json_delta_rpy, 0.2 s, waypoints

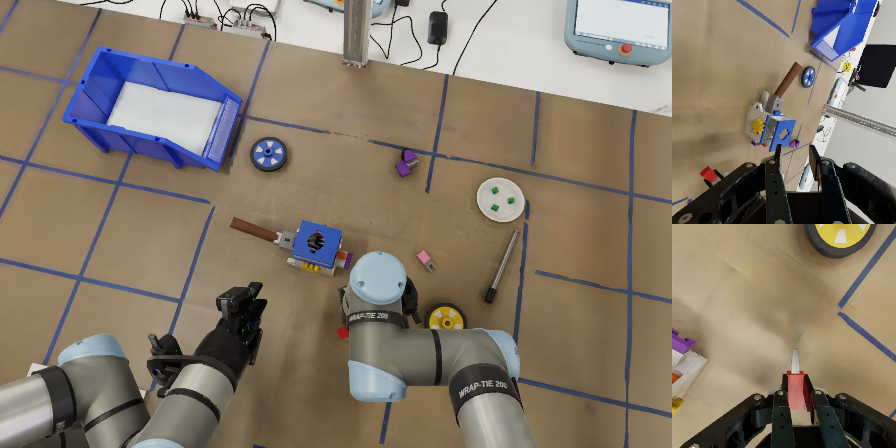R 332 -142 74, -16 5 -99, -82 -56 11, 20. L 333 28 247, 78 -7 -62, 61 26 75, 34. Camera 256 -122 972, 30 7 -95, 22 -98 0

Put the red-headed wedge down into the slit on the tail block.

{"right": {"position": {"x": 31.3, "y": 55.5, "z": 51.1}, "rotation": {"roll": 8.7, "pitch": 9.6, "yaw": 18.0}, "grip": 0.00}, "left": {"position": {"x": 0.1, "y": 0.0, "z": 0.0}, "rotation": {"roll": 0.1, "pitch": 0.0, "yaw": 0.1}}}
